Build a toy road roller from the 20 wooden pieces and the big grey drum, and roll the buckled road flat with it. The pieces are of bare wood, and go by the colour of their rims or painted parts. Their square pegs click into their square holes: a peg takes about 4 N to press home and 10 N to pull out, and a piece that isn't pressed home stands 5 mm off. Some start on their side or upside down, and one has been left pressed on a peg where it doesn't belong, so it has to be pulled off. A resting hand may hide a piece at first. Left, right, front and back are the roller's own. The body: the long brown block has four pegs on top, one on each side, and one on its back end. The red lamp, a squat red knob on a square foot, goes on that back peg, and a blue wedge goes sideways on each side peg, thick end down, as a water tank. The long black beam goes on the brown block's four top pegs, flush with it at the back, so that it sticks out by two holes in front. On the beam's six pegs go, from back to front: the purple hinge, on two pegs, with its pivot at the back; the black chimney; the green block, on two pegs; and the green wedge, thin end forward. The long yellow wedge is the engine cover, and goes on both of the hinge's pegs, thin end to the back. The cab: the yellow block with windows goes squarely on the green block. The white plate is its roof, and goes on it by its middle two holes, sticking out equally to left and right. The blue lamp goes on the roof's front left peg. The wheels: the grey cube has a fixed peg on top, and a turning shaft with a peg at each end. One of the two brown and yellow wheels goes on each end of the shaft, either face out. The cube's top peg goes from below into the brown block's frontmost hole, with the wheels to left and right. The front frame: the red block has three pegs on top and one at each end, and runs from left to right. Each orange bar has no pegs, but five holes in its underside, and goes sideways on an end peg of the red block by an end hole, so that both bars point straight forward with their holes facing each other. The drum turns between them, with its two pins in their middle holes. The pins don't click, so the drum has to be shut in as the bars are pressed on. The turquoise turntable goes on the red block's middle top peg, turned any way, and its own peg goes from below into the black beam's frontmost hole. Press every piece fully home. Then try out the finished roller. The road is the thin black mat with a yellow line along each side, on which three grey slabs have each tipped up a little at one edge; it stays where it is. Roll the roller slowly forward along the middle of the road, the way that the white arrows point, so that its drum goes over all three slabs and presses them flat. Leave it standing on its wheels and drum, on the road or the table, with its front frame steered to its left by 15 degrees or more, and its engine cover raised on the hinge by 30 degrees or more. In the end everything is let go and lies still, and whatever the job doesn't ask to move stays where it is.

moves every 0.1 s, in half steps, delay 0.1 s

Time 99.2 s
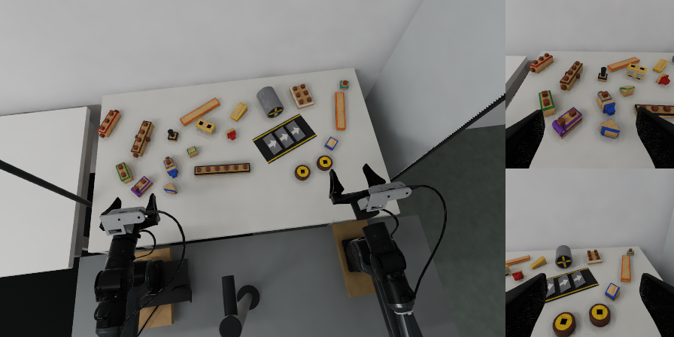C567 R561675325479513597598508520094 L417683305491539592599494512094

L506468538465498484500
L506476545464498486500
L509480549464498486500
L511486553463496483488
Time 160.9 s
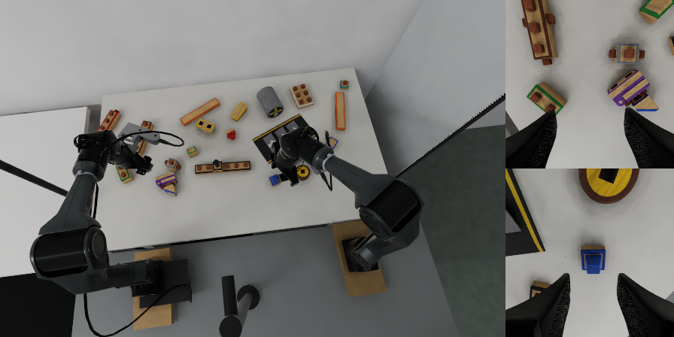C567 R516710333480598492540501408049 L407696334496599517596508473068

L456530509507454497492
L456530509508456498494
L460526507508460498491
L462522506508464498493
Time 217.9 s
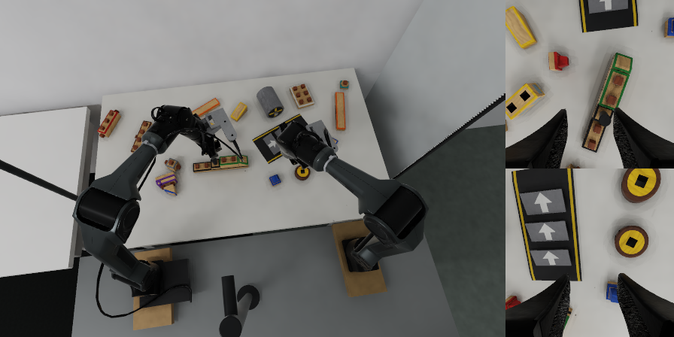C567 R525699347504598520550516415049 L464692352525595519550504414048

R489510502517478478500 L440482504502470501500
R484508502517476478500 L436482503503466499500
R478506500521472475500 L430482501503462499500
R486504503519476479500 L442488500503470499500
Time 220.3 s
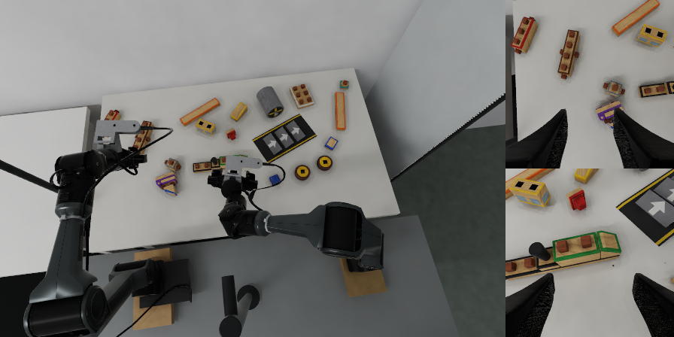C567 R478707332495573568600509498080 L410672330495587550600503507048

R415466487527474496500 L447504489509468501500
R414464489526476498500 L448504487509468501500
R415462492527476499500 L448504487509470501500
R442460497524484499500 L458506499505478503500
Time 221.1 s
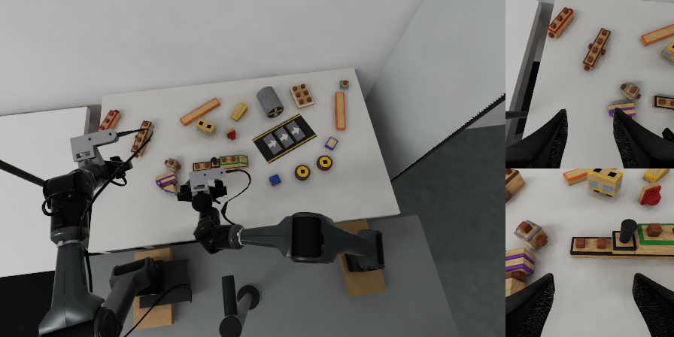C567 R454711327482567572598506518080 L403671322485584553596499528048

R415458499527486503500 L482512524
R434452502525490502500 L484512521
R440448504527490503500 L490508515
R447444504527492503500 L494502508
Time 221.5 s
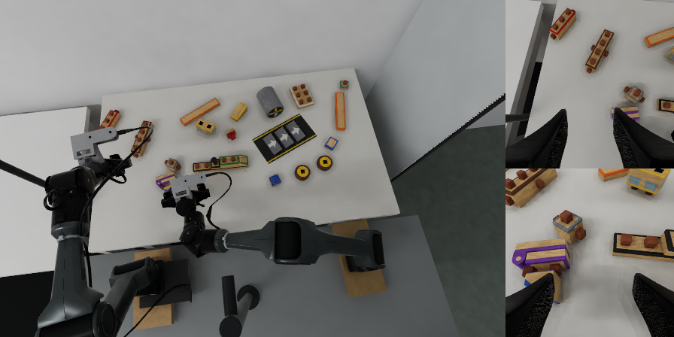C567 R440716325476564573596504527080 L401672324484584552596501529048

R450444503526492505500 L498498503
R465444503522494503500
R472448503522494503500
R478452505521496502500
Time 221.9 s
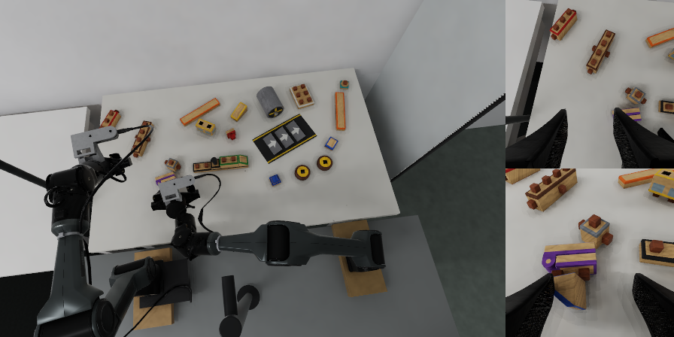C567 R432716324472560575595505532080 L401672325483584552596501529048

R482454505521498502500
R487452506519498500500
R492450509519500500500
R492444512519500503500
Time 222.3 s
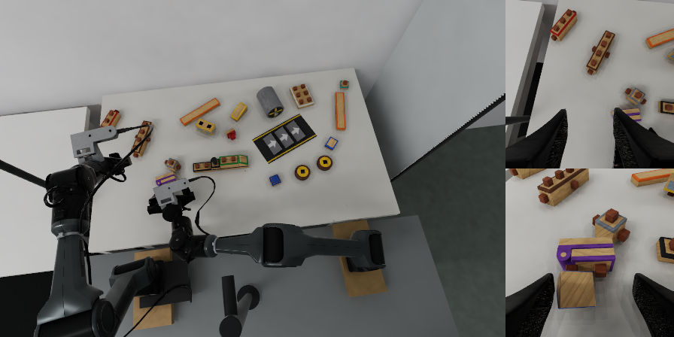C567 R428720322470558575593502536080 L401672325483584552596501529048

R486428510519502508500
R483418508519500510500
R487414508518500509500
R494414508518502509500
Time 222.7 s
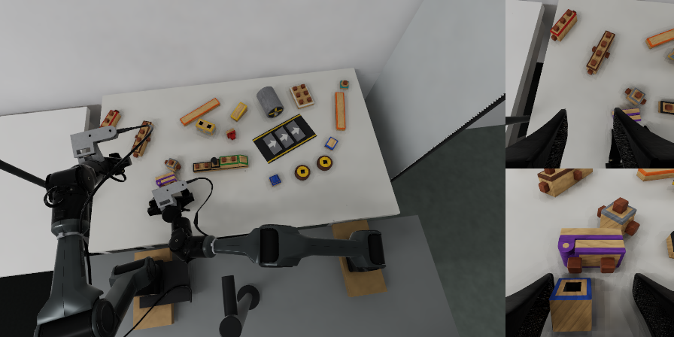C567 R427723323470558576593500537080 L401672325483584552596501529048

R496412509518502509500
R499412509517502511500
R499412509518502509500
R499414509515502510500
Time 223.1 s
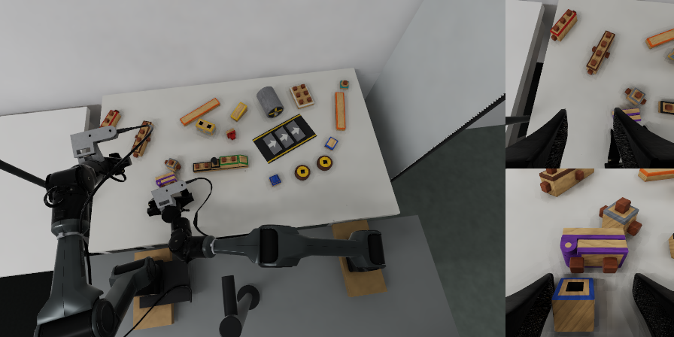C567 R426723323470557576593499537080 L401672325483584552596501529048

R500422507513502509500
R498440506509502508500
R499466504507502504500
R499490502
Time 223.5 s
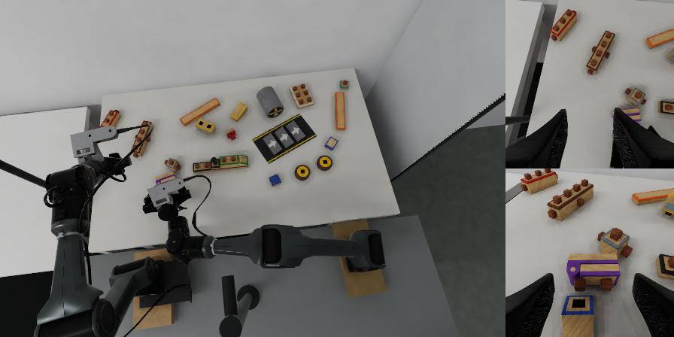C567 R426713324469551580593500536080 L401672325483584552596501529048

hold
hold
hold
R500504500
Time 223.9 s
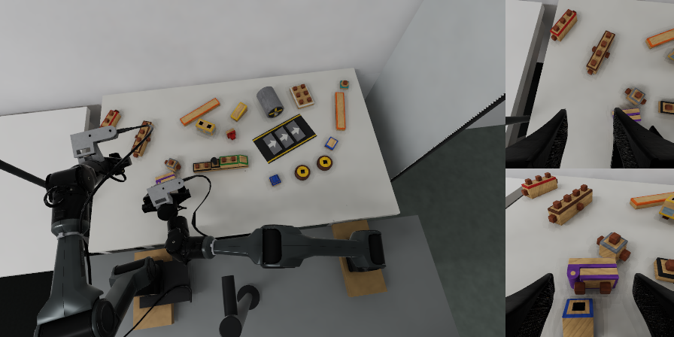C567 R426712324469551580593501536080 L401672325483584552596501529048

R500506500
R500506500
R500506500
R500504500
hold
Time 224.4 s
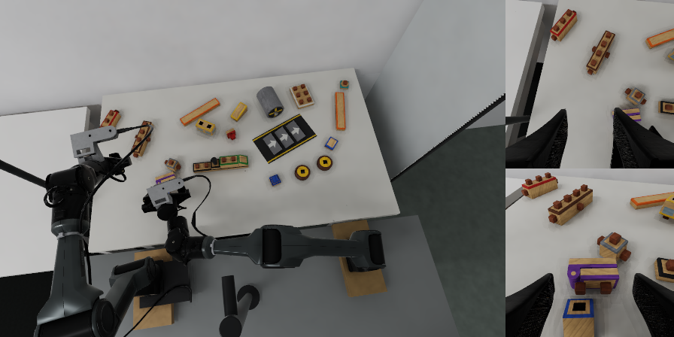C567 R426712324469551580593501536080 L401672325483584552596501529048

hold
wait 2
R496514514
R491524525500498500500
R489528531
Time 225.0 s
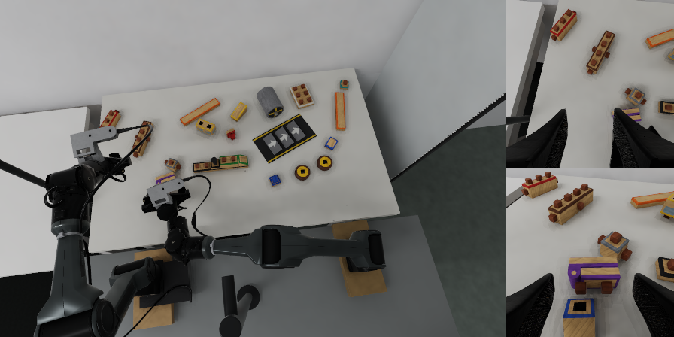C567 R425714324469551580593500536080 L401672325483584552596501529048

R488528533
R486522529
R486518522
R486514517
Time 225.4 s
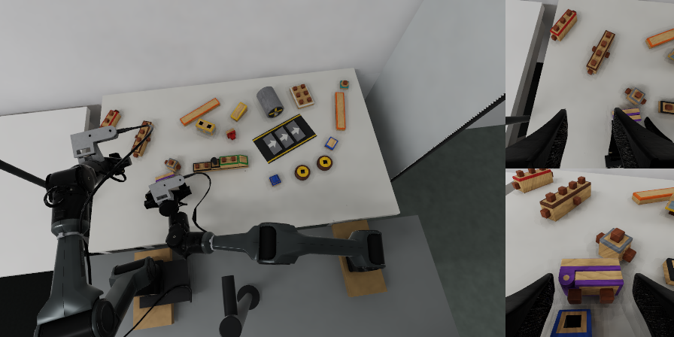C567 R425718328470551581594500535080 L401672325483584552596501529048

R488510514
R490508512
R488508514
R490508515
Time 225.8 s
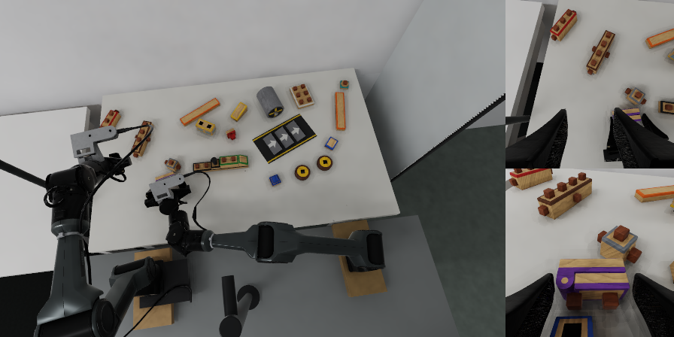C567 R424721330470550581593499536080 L401672325483584552596501529048

R491506513
R492504509
R491500506
R492498504
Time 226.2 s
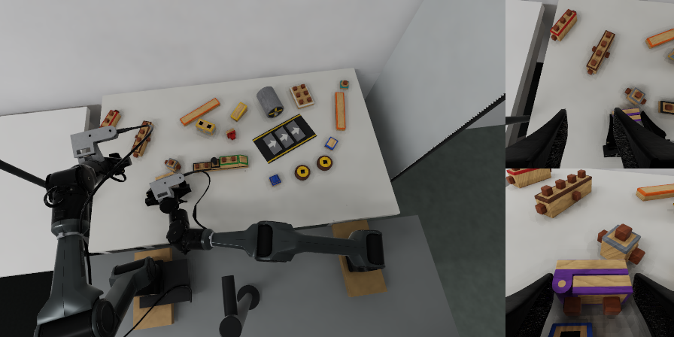C567 R423722331470550581593499536080 L401672325483584552596501529048

R494496506
R494496506
R494496506499496502460
R495496504499498502460
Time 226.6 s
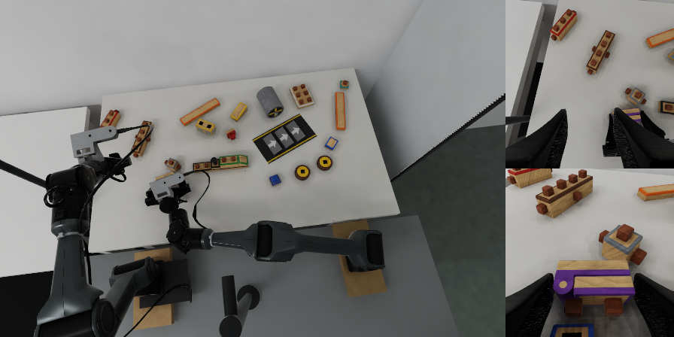C567 R423722332469551581593499536073 L401672325483584552596501529048

R497498501499498502460
R500496500500498500460
R500498500500500500460
R500498500499500502460
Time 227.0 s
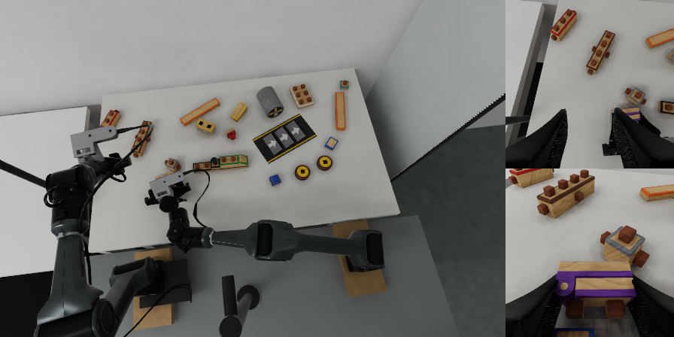C567 R422722332468551580593500537063 L401672325483584552596501529048

hold
hold
hold
hold
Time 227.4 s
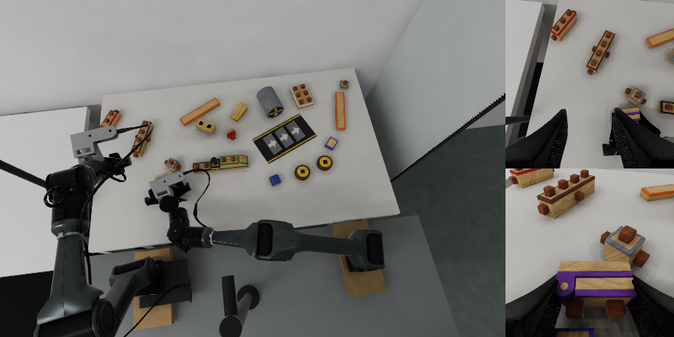C567 R422722332468551580593500537063 L401672325483584552596501529048

R499462490499496497490
R500426478499492494490
R499418454498482492490
R502428432496476488490
R501452419494472487490
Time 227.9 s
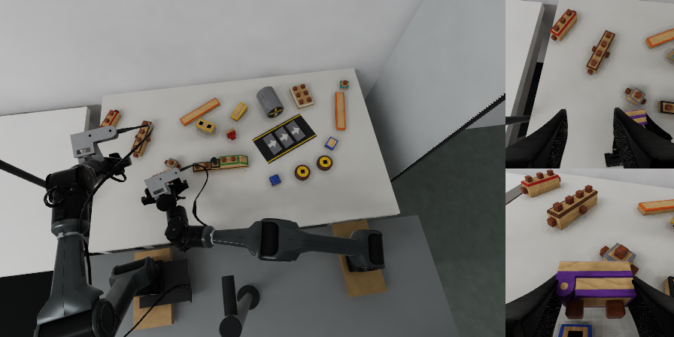C567 R423710328465552578590497543063 L401672325483584552596501529048

R506472408494468484490
R512480405495466482490
R517484413494468484490
R526486414493470486490
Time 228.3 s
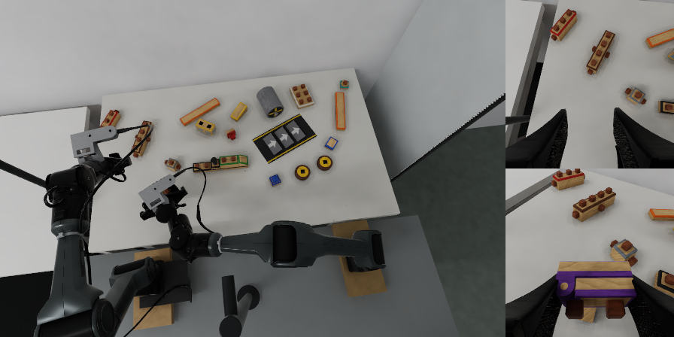C567 R425705317458557571582491556063 L401672325483584552596501529048

R533492414493470486490
R539496416491472485490
R551502426487478487490
R564506436483484486490
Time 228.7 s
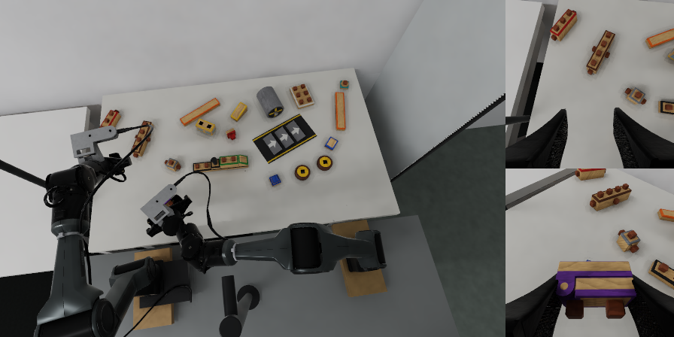C567 R433700304452562562571486569063 L401672325483584552596501529048

R572510445477488487490
R577516467471500490490
R579524485465512491490
R556528491468514493490
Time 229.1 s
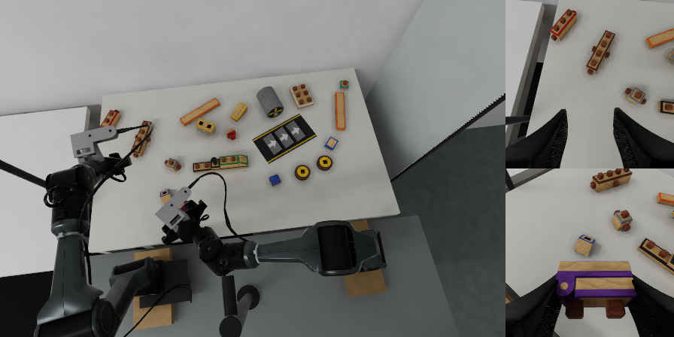C567 R444697299454569555569490571063 L401672325483584552596501529048

R547530505468520493490
R547534512467526495490
R548536518464532496490
R549538520462536496490
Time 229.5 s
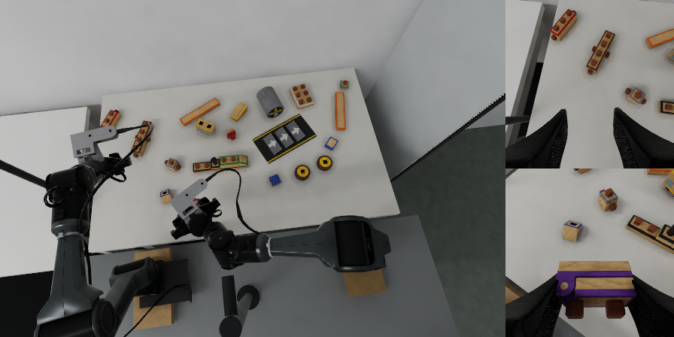C567 R453696301459577549577501563063 L401672325483584552596501529048

R542538516461538498490
R538538511461536498490
R533536505460536500490
R528532502460536500490
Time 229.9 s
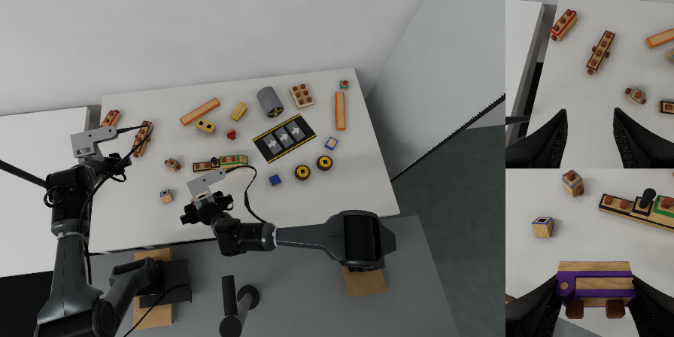C567 R462698306470585543589510544063 L401672325483584552596501529048

R522528495457534503490
R518526490457534503490
R514524486456532505490
R512522482456532505490
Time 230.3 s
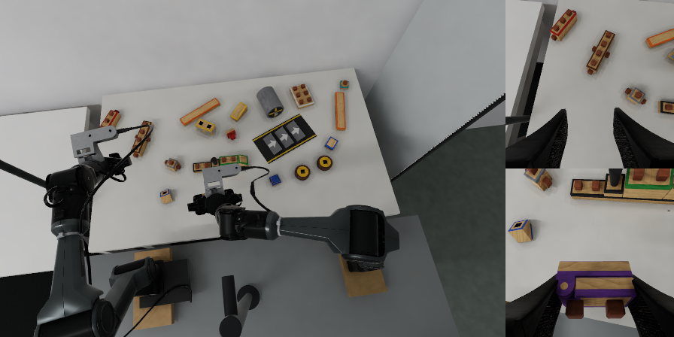C567 R468698308476592532596517522063 L401672325483584552596501529048

R508520477455530506490
R506518473455528506490
R501514469452528507490
R497510465451528509490
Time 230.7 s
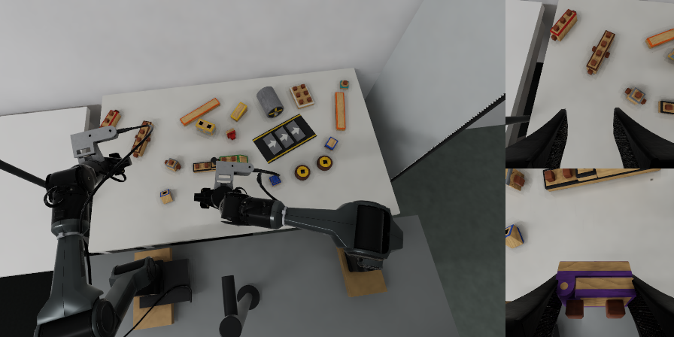C567 R473697307478596518598522500063 L401672325483584552596501529048

R494506462450528510490
R490504460450526510490
R487502462449526512490
R484502463449526512490
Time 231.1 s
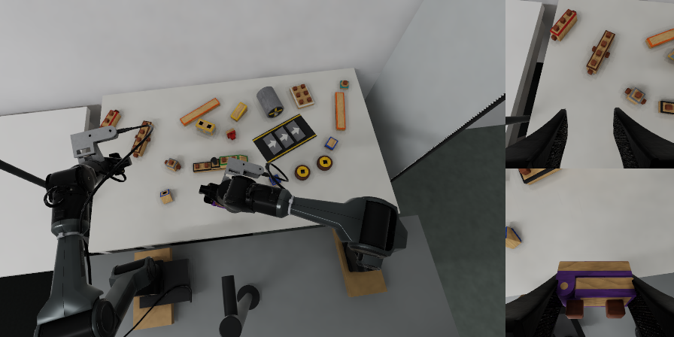C567 R476695305476597502595523479063 L401672325483584552596501529048

R483502467448528514490
R482504473448528514490
R484508485450530515490
R486514493451532513490
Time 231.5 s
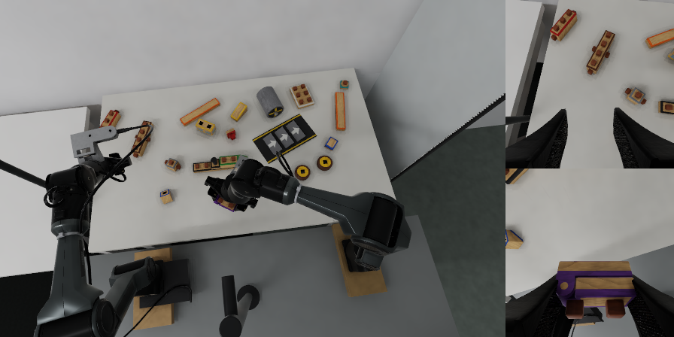C567 R478692305471595487589522460063 L401672325483584552596501529048

R491524506453534512490
R494534513457534510490
R495540516463530509490
R490540515468528508490
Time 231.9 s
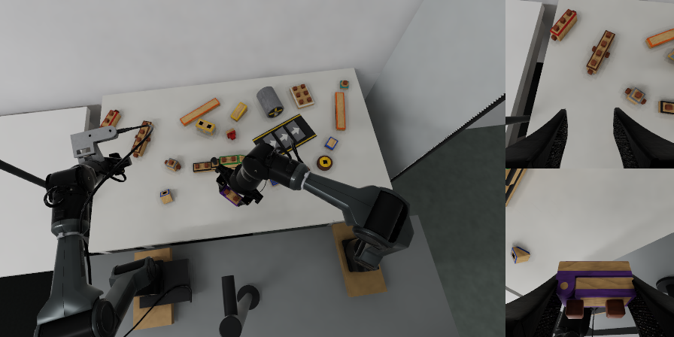C567 R482693309465591479579517441063 L401672325483584552596501529048

R488542518473526508490
R487544520476526508490
R488548521476526508490
R491550521476526508490
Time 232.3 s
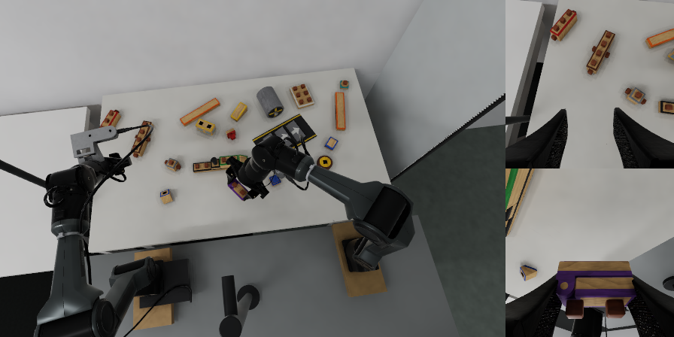C567 R486697315463590478571513431063 L401672325483584552596501529048

R493554522477526506490
R496556521477526506490
R496558521477526506490
R496558521477526506490
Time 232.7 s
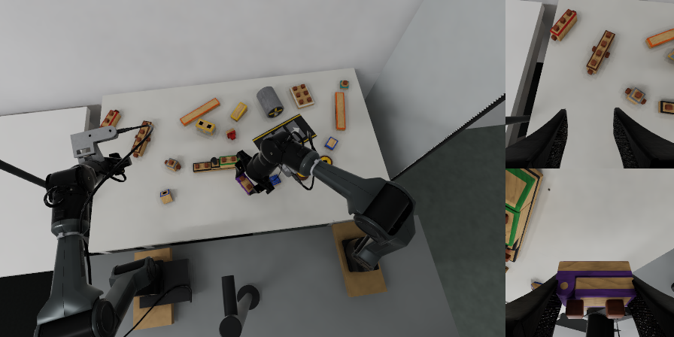C567 R492701322461590480562510422063 L401672325483584552596501529048

R498560521477528506490
R500560519477528509490
R502562518477528509490
R501562517478528507490
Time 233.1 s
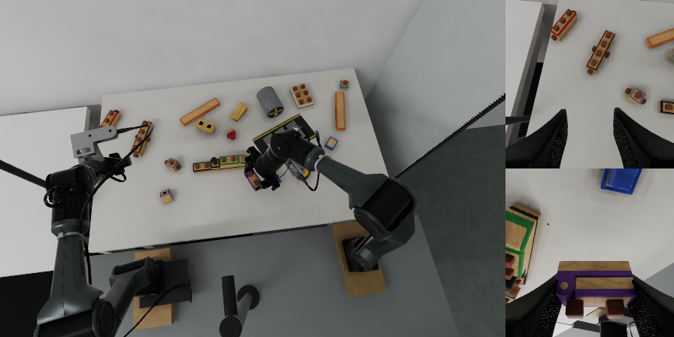C567 R497706326460590482554507416063 L401672325483584552596501529048

R489552509480520508490
R483554503480518508490
R481556500482516510490
R481556497483514508490
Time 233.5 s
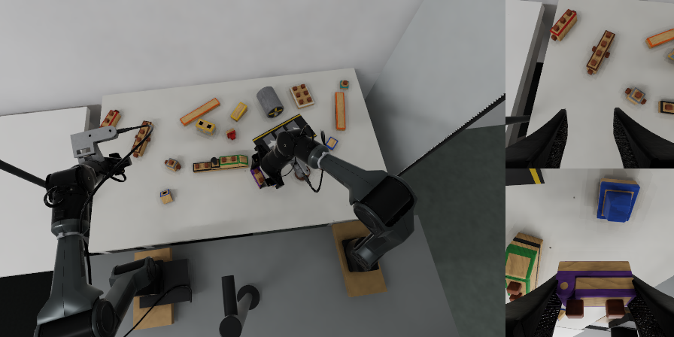C567 R500710329458589483547505412063 L401672325483584552596501529048

R477554495483512508490
R474552492483510508490
R471548490485508509490
R472548488485508509490
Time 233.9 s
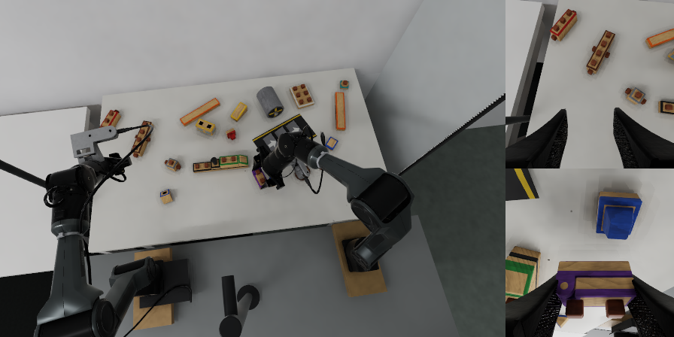C567 R501714330458589483545504411063 L401672325483584552596501529048

R473548490485510509490
R473544490485510509490
R473542490486510507490
R473540490486510507490
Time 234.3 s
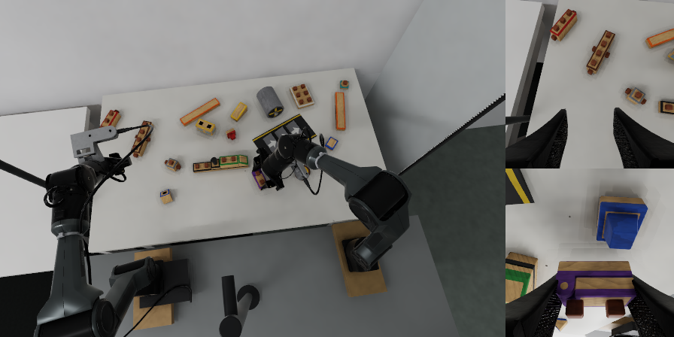C567 R501717330458589483545504411063 L401672325483584552596501529048

R474538488484508506490
R474536488484508506490
R473534487483508508490
R473530487485508509490
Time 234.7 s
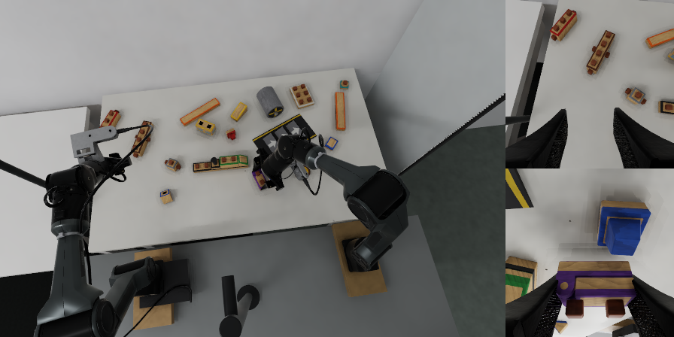C567 R501718330458589483545504411063 L401672325483584552596501529048

R473530487486508507490
R474530488486510507490
R476524489486510507490
R479512488488508507490
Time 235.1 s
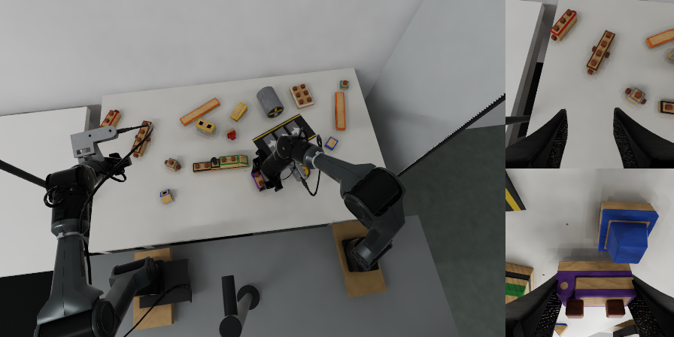C567 R500721330457588481544502410063 L401672325483584552596501529048

R485502490491506506490
R490500493495504504490
R493500496
R497498498
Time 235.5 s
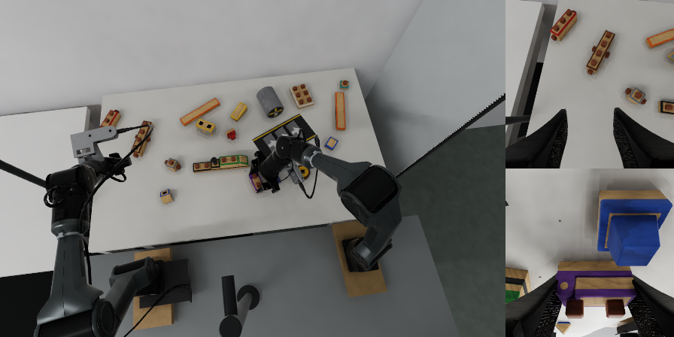C567 R498722329454586479541500409063 L401672325483584552596501529048

hold
hold
hold
R501498498500500500519 L514502512497516505500
R500498500500500500519 L528506523492530509500
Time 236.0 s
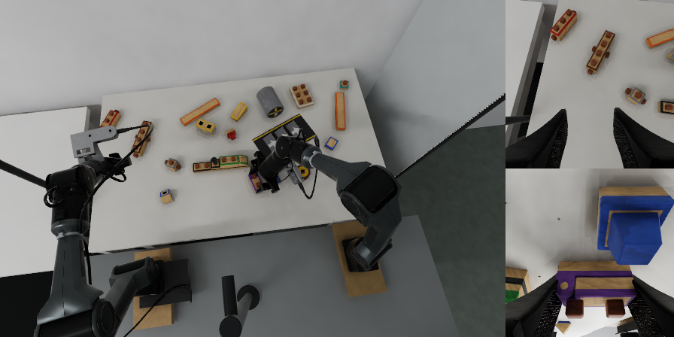C567 R498722329454586479541500409064 L401672325483584552596501529048

R509470504500500500516 L537508531487540513500
R519442508 L541512532484544513500
R518444509 L531512523489530509500
R531444525502504501500 L530512520490528508500
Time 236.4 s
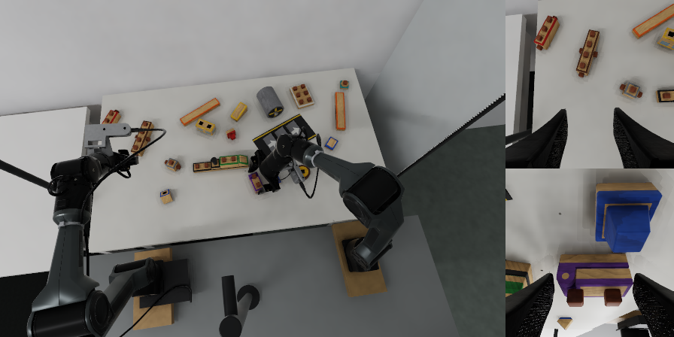C567 R498718329454586479540499409080 L405673330488586550599509509048

R546448540503510499500 L534510520490530508500
R544456539501510498500 L531508518491528506500
R550464545501514498500 L532510516490530508500
R557472552501518498500 L535512516490530508500
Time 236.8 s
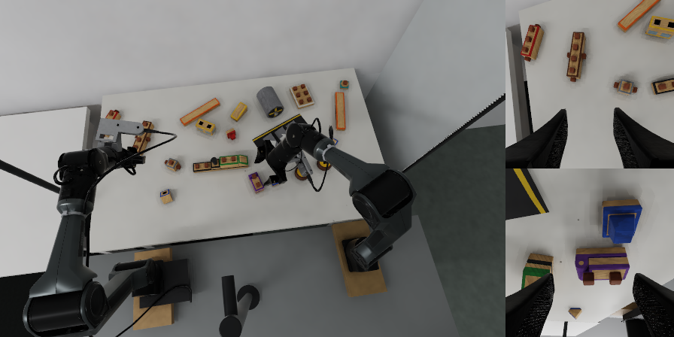C567 R504711335452586482535500406080 L410674333491587548599514491048

R560474554503520499500 L537512517490530508500
R565476557503522499500 L538510515491530506500
R567478558503524499500 L538510515490530508500
R566482556503524499500 L537510513490530508500
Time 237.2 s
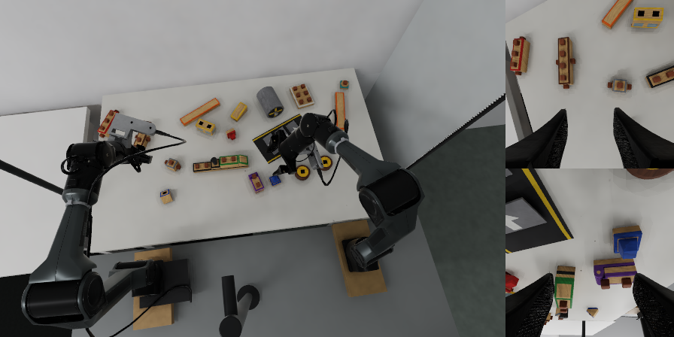C567 R513709343450586488524500403080 L414675336494589545596518477048

R570482553503524499500 L540512512491530506500
R574482551503524499500 L541512510492532509500
R573482548503524499500 L539510509493530507500
R577482546503524499500 L539510509493532507500
